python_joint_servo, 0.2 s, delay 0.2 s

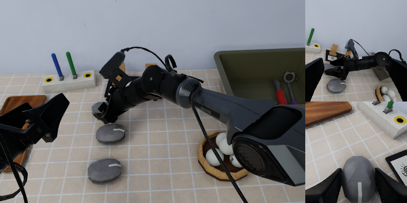R joints 37 154 -130 42 33 -55, 477 164 29, 30 67 -68, 91 -42 -1, 54. L joints 7 67 -10 37 -56 -52, 299 216 224, 92 -39 -7, -31 -81 50, 97. Camera 10 27 525, 70 1 -71, -1 -100 -2
right.servo_j([0.644, 2.693, -2.272, 0.728, 0.568, -0.958])
right.gripper.move(0.054)
left.servo_j([0.124, 1.172, -0.175, 0.638, -0.973, -0.914])
left.gripper.move(0.097)

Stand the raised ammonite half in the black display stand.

right.servo_j([0.615, 2.435, -1.961, 0.870, 0.632, -0.812])
right.gripper.move(0.038)
left.servo_j([0.074, 1.135, -0.156, 0.663, -0.964, -0.934])
left.gripper.move(0.098)
